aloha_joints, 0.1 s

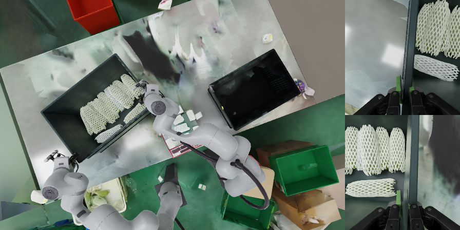R joints 6 35 29 -76 -27 135 21, 744 117 322, 46 18 -87, 36 -93 0, 12. L joints 43 7 -3 -109 -13 137 24, 545 677 326, 39 12 -91, 40 -91 5, 14. Camera 493 22 1355, 6 -2 -100, -37 -93 -1
[0.742, 0.129, -0.061, -1.897, -0.220, 2.400, 0.415, 0.15, 0.103, 0.613, 0.512, -1.331, -0.475, 2.350, 0.362, 0.14]

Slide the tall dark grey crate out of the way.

[0.726, 0.123, -0.095, -1.970, -0.203, 2.440, 0.377, 0.00, 0.053, 0.632, 0.511, -1.358, -0.456, 2.360, 0.300, 0.00]
